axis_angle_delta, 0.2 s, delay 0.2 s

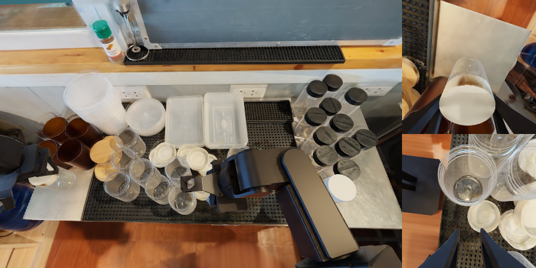R 504 -167 91, -5 44 -90, 99 13 0, 26. L 543 263 98, 1 1 -100, -27 96 0, 59. Camera 416 -168 576, 45 5 -89, 3 -100 -4

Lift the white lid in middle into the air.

right position: 0.0 0.0 0.0; gripper: 2.6
left position: 0.0 -0.1 -1.0; rotation: -0.27 -0.18 -0.95 0.5; gripper: 4.6
